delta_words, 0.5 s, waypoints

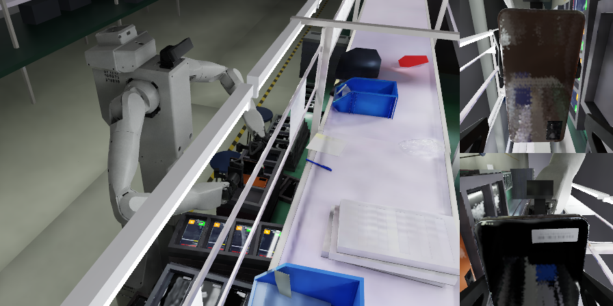R 52 1137 1545, 34 3 94, 2 -100 3, 78. L 102 1133 1590, -34 1 -94, -1 100 2, 86. Camera 1603, 0 56 83, 100 0 0

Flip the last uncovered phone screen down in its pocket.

R right 4 up 7 away 1 tipaway 1 tipright 1 close 14 L left 1 up 3 near 12 tipnear 1 open 2
